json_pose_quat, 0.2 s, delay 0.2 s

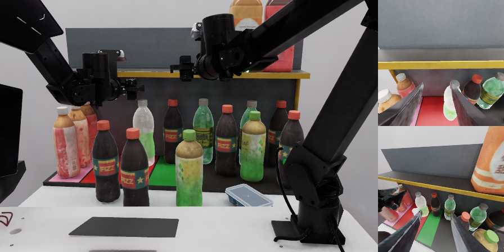R 334 -101 325, 94 29 -19, 29 -96 -2, 54. L 430 128 270, 100 -5 -8, -5 -100 -2, 54. Camera -465 -119 404, 96 5 -27, 5 -100 0
{"right": {"position": [0.334, -0.101, 0.325], "rotation": [0.101, -0.764, -0.107, -0.629], "gripper": 0.054}, "left": {"position": [0.430, 0.128, 0.270], "rotation": [0.011, 0.735, -0.024, 0.678], "gripper": 0.054}}

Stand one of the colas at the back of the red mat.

{"right": {"position": [0.332, -0.145, 0.330], "rotation": [0.089, -0.768, -0.110, -0.625], "gripper": 0.055}, "left": {"position": [0.464, 0.021, 0.259], "rotation": [0.043, 0.702, -0.047, 0.709], "gripper": 0.055}}
